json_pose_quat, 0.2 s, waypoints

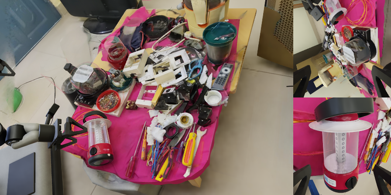R 517 -65 120, 58 0 -82, 81 -13 57, 89. L 336 252 279, 62 -55 -56, -26 52 -81, 89. Camera 863 -485 721, -9 59 -80, 90 -30 -32
{"right": {"position": [0.517, -0.065, 0.120], "rotation": [0.200, 0.718, 0.627, 0.226], "gripper": 0.089}, "left": {"position": [0.336, 0.252, 0.279], "rotation": [0.240, -0.273, 0.839, -0.404], "gripper": 0.089}}

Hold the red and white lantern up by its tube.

{"right": {"position": [0.534, -0.060, 0.096], "rotation": [0.196, 0.716, 0.629, 0.230]}, "left": {"rotation": [0.240, -0.272, 0.839, -0.405]}}
